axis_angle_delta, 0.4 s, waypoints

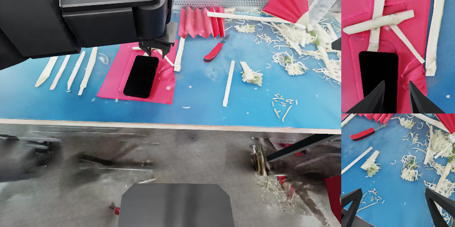R 520 -366 174, 58 27 -77, 42 -91 1, 99. L 604 69 66, 22 6 -97, -13 -99 -9, 36. Base. Camera 219 25 373, 50 0 -87, 0 -100 0

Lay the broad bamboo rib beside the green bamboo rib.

left position: 0.0 -6.3 -0.8; rotation: 0.71 0.11 -0.69 2.2; gripper: 3.7
